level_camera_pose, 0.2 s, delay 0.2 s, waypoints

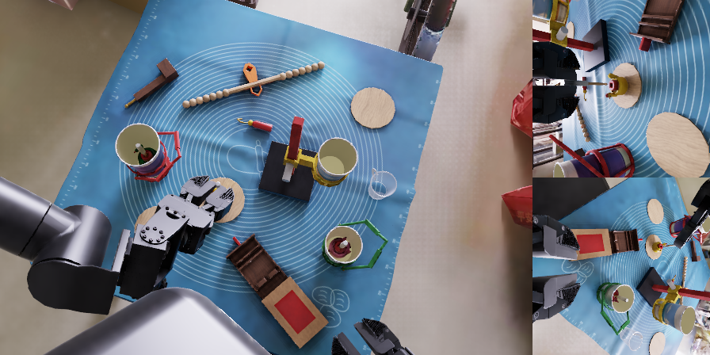R 138 812 -29, -33 75 58, 87 0 50, 21. L -89 826 216, 30 74 60, -89 -2 46, 8. Camera 941, 0 96 28, 100 0 0
R535703243467575558587500550021 L478707304530574560411498546008

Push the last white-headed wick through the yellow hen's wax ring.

R535703243467575558587500550022 L478709304530574560411499546000
